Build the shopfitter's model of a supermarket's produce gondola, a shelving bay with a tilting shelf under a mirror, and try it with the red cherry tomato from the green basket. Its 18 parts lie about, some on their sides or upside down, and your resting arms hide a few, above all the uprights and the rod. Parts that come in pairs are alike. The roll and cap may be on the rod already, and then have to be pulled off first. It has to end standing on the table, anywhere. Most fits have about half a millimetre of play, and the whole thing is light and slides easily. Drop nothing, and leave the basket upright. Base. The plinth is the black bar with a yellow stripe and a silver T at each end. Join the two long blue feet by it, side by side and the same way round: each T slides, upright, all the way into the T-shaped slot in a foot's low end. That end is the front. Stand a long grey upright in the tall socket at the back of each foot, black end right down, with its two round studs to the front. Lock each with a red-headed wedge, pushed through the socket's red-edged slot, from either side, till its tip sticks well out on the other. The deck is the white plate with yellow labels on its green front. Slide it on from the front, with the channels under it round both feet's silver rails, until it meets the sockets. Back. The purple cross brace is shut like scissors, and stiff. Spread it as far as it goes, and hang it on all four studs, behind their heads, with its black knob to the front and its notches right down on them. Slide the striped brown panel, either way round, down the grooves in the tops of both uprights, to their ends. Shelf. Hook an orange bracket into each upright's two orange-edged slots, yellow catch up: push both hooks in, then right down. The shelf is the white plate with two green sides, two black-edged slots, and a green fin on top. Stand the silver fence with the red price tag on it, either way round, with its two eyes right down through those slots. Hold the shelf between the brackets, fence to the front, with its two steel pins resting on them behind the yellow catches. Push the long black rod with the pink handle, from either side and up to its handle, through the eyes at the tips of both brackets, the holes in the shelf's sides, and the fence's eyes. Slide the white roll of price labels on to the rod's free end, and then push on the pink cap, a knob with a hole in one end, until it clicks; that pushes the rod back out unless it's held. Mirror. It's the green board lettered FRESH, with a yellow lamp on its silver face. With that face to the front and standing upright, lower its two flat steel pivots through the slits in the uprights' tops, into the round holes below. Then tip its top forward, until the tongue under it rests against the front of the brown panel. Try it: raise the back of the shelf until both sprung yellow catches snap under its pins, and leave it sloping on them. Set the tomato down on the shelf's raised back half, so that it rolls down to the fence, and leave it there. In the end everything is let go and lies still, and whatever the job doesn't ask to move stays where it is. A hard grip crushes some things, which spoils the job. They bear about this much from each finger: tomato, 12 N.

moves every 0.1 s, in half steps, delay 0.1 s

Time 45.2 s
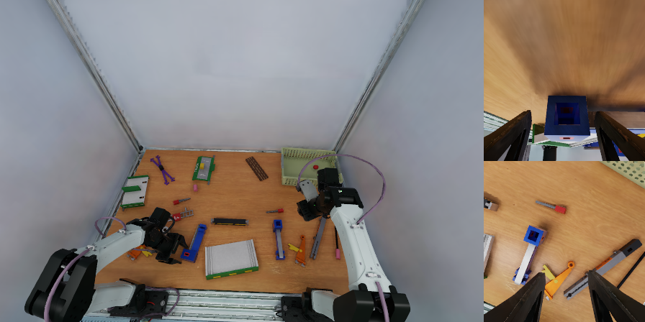C550 R558676337488594532592499539041 L441719306549587488524500597060

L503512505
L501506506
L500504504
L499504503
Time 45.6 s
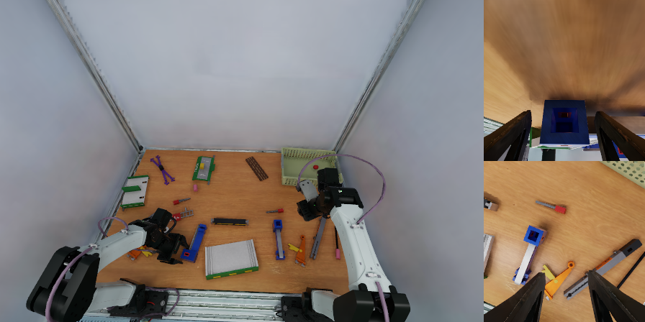C550 R558676337488594532592499539041 L441719307549587489523499597060

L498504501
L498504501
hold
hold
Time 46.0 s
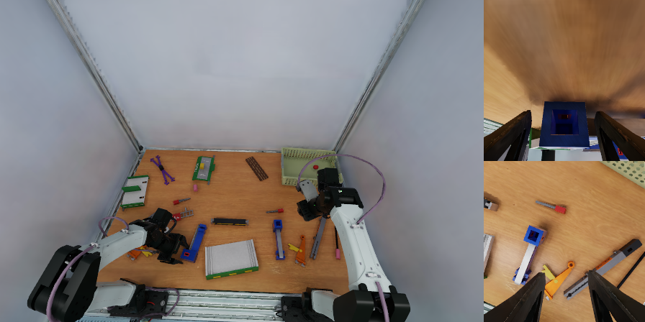C550 R558676337488594532592499539041 L441720307549587489523500597060

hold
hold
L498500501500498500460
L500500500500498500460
